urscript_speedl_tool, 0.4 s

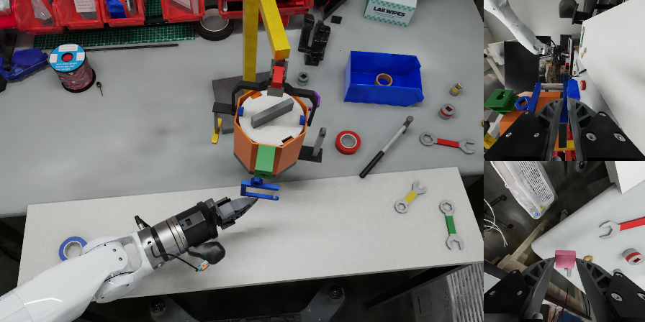R 627 831 452, 19 93 31, -85 0 52, 30. L 22 776 301, 88 3 47, -2 100 -1, 7. Camera 899, 0 90 44, 100 0 0

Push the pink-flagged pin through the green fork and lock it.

speedl(in_tool([0.076, 0.065, -0.061, -0.02, 0.01, -0.05]), a=5) # right
rq_move(255) # right
speedl(in_tool([0.000, 0.000, 0.000, 0.00, 0.00, 0.00]), a=5) # left
rq_move(255) # left
